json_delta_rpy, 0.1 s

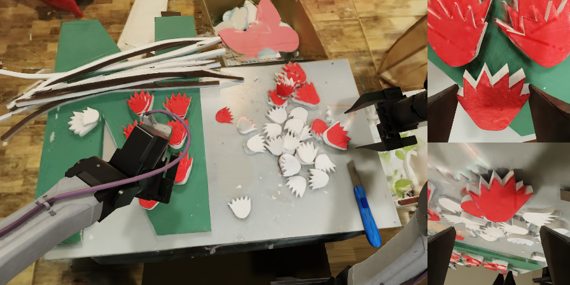R 368 -409 60, 16 25 -96, -97 -17 -20, 86. L 268 89 39, 37 -12 -92, -32 -95 0, 69. Camera 105 -42 700, 36 -2 -93, -7 -100 0

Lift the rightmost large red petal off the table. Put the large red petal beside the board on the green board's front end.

{"right": {"position": {"x": 0.0, "y": 0.3, "z": -0.2}, "grip": 1.00}, "left": {"position": {"x": -0.1, "y": -0.1, "z": -0.4}, "rotation": {"roll": 0.3, "pitch": 0.0, "yaw": 0.0}, "grip": 0.72}}
